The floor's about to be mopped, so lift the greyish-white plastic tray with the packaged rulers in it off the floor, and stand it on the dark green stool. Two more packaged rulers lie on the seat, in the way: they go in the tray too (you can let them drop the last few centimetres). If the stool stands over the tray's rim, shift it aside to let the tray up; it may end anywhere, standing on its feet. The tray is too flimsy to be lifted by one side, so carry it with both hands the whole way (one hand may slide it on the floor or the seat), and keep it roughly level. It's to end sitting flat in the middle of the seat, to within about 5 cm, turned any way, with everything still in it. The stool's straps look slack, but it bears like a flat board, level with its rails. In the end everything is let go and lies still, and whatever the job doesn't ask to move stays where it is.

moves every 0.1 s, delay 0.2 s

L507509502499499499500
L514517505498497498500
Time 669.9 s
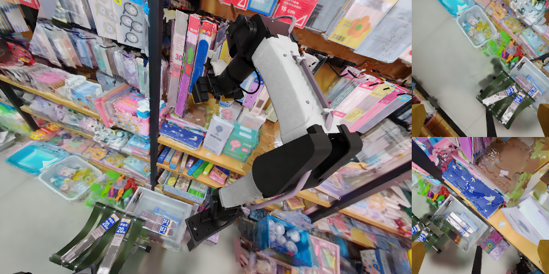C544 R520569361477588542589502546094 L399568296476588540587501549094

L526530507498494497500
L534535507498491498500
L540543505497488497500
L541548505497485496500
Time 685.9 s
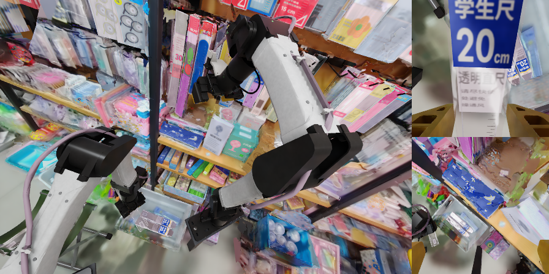C544 R520569361477588542589502546094 L466706314499600496561504579042

L537561518502463500500
L528564514502464500500
L523566512502465500500
L516565510502472500500
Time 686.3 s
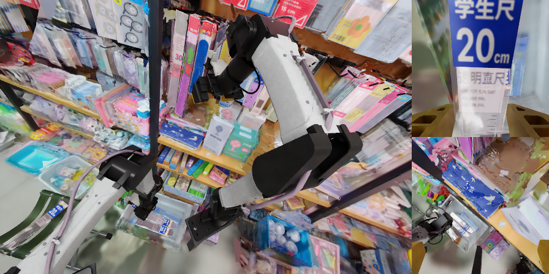C544 R520569361477588542589502546094 L477730319499600496532504595042

L513564509502478500500
L510553508502486499500
L510542509503492499500
L510525511503496499500
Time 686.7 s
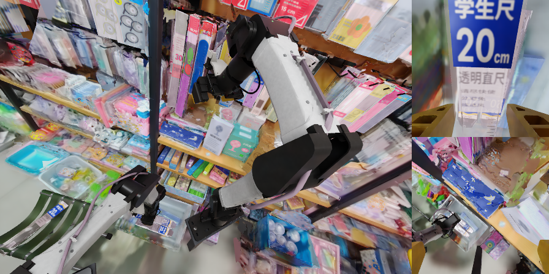C544 R520569361477588542589502546094 L479755319499600496509505599042

L511514513503498499500
L512502514503498499500
L512497514503499499500
L510494511502499499529
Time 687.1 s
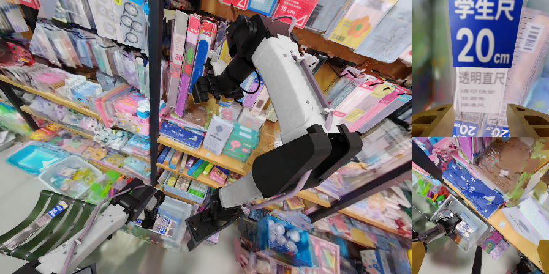C544 R520569361477588542589502546094 L479764319499600496506504600042

L510494509502499499529
L509494508502499500516
L509494507
L508494508
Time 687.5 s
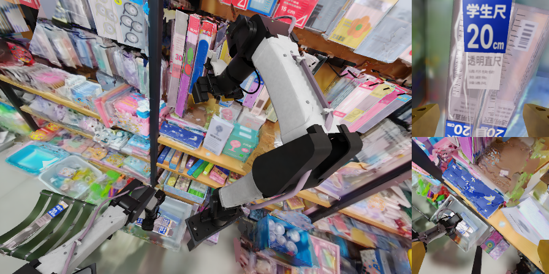C544 R520569361477588542589502546094 L479764319500600496506504600069

L506494509
L504494509
L503495509
L503495509
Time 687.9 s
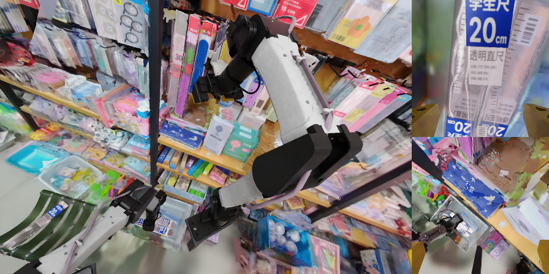C544 R520569361477588542589502546094 L480764319500600496505504600070

L503495509
L503495508
L502495507
L502496507
L502496506
L500498503
hold
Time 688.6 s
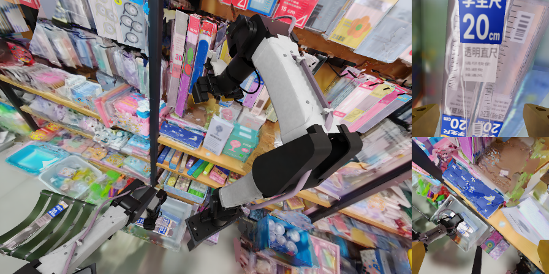C544 R520569361477588542589502546094 L481763321500600497505503600070

hold
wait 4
L500489499
L500477499
L500457501
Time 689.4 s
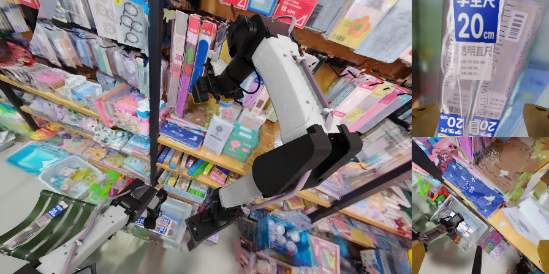C544 R520569361477588542589502546094 L481762320499600497505503600070

L502443505
L499431505501511499500
L496426504501521499500
L487426499500531499500
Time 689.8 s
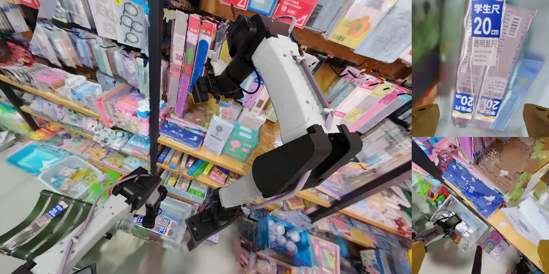C544 R520569361477588542589502546094 L481744320499600497506504600070

L481428496500537499500
L469432494500539499500
L462435493500540499500
L453441491500542499505
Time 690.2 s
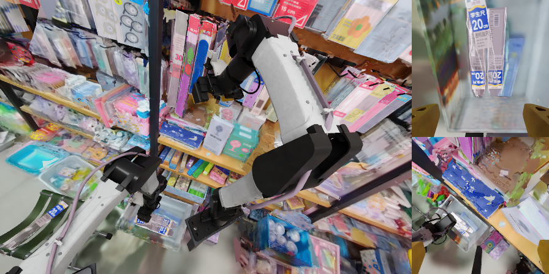C544 R520569361477588542589502546094 L476718319499600497536504593070

L448445490500543499505
L441453486500544499500
L437458484499545500500
L433467480498546500500
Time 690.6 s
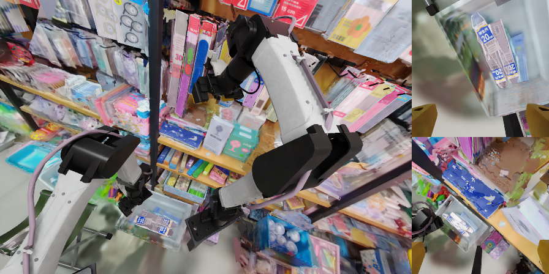C544 R520569361477588542589502546094 L460697317499600499567501574074

L430472480499546500500
L427479479499547500500
L426483478499548500500
L426489478499549499500
